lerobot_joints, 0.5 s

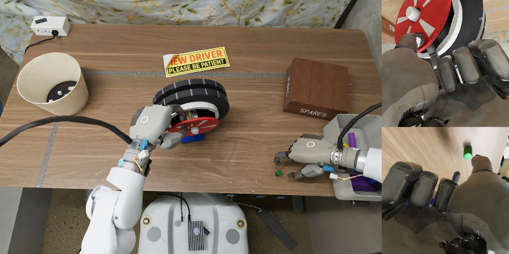R joints -75 -67 6 -92 -34 57 15, 361 -293 58, -11 13 -98, -77 -64 0, 33, tips -38 -151 234, -34 -194 235, -9 -152 134, 12 -153 130, 32 -156 123. L joints 73 29 32 -147 69 38 -22, 445 22 223, 33 -43 -84, 94 25 24, 4, tips -47 161 223, -48 175 224, -23 155 128, -2 156 126, 18 165 120. Camera 163 4 823, 41 0 -91, 0 -100 0
{"right_j1.pos": -74.9, "right_j2.pos": -66.6, "right_j3.pos": 5.8, "right_j4.pos": -92.1, "right_j5.pos": -34.3, "right_j6.pos": 57.0, "right_j7.pos": 15.3, "right_grip.pos": 35, "right_thumb_x.pos": -38.0, "right_thumb_y.pos": -150.8, "right_thumb_z.pos": 234.2, "right_index_x.pos": -34.3, "right_index_y.pos": -194.3, "right_index_z.pos": 234.8, "right_middle_x.pos": -9.5, "right_middle_y.pos": -151.8, "right_middle_z.pos": 134.0, "right_ring_x.pos": 12.0, "right_ring_y.pos": -153.2, "right_ring_z.pos": 129.6, "right_little_x.pos": 32.1, "right_little_y.pos": -156.1, "right_little_z.pos": 123.2, "left_j1.pos": 72.5, "left_j2.pos": 28.5, "left_j3.pos": 31.5, "left_j4.pos": -147.3, "left_j5.pos": 68.9, "left_j6.pos": 37.6, "left_j7.pos": -22.0, "left_grip.pos": 5, "left_thumb_x.pos": -47.1, "left_thumb_y.pos": 160.8, "left_thumb_z.pos": 222.9, "left_index_x.pos": -48.4, "left_index_y.pos": 174.8, "left_index_z.pos": 224.1, "left_middle_x.pos": -23.1, "left_middle_y.pos": 155.5, "left_middle_z.pos": 127.6, "left_ring_x.pos": -2.2, "left_ring_y.pos": 156.3, "left_ring_z.pos": 126.0, "left_little_x.pos": 18.4, "left_little_y.pos": 164.5, "left_little_z.pos": 119.5}

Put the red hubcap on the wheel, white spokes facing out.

{"right_j1.pos": -73.2, "right_j2.pos": -64.1, "right_j3.pos": 3.4, "right_j4.pos": -90.4, "right_j5.pos": -38.9, "right_j6.pos": 57.4, "right_j7.pos": 12.9, "right_grip.pos": 39, "right_thumb_x.pos": -37.6, "right_thumb_y.pos": -151.6, "right_thumb_z.pos": 234.0, "right_index_x.pos": -34.2, "right_index_y.pos": -194.0, "right_index_z.pos": 234.7, "right_middle_x.pos": -9.5, "right_middle_y.pos": -151.8, "right_middle_z.pos": 134.0, "right_ring_x.pos": 12.0, "right_ring_y.pos": -153.2, "right_ring_z.pos": 129.6, "right_little_x.pos": 32.1, "right_little_y.pos": -156.1, "right_little_z.pos": 123.2, "left_j1.pos": 73.5, "left_j2.pos": 28.4, "left_j3.pos": 31.9, "left_j4.pos": -147.1, "left_j5.pos": 69.5, "left_j6.pos": 37.4, "left_j7.pos": -20.1, "left_grip.pos": 15, "left_thumb_x.pos": -49.1, "left_thumb_y.pos": 157.4, "left_thumb_z.pos": 224.6, "left_index_x.pos": -49.5, "left_index_y.pos": 177.8, "left_index_z.pos": 225.3, "left_middle_x.pos": -23.1, "left_middle_y.pos": 155.5, "left_middle_z.pos": 127.6, "left_ring_x.pos": -2.2, "left_ring_y.pos": 156.3, "left_ring_z.pos": 126.0, "left_little_x.pos": 18.4, "left_little_y.pos": 164.5, "left_little_z.pos": 119.5}
